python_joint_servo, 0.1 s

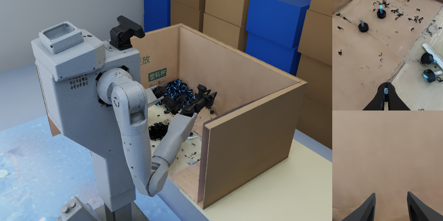R joints 2 -14 22 114 -10 -6 -14, 599 -71 304, 96 20 17, 21 -98 -1, 39. L joints -3 4 -1 -102 -32 31 64, 546 105 69, 45 -61 -65, -80 -60 0, 5. Camera -571 -1246 1305, 49 67 -56, 81 -59 0
right.servo_j([0.030, -0.243, 0.391, 1.983, -0.179, -0.110, -0.250])
right.gripper.move(0.039)
left.servo_j([-0.049, 0.073, -0.014, -1.775, -0.565, 0.546, 1.122])
left.gripper.move(0.005)

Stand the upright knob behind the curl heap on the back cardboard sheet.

right.gripper.move(0.040)
left.servo_j([-0.004, 0.060, 0.001, -1.734, -0.570, 0.555, 1.097])
left.gripper.move(0.000)
